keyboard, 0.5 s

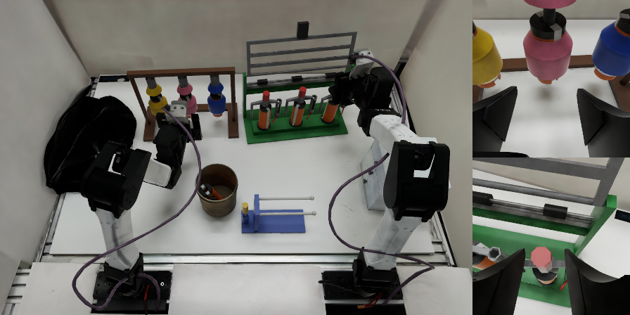R 302 769 725, -29 28 91, 95 -1 30, 46. L -178 849 666, 7 8 99, 100 -1 -7, 73. Camera 954, -1 85 52, 100 2 0

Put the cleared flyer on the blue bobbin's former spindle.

R> d6 w1 e7 x11
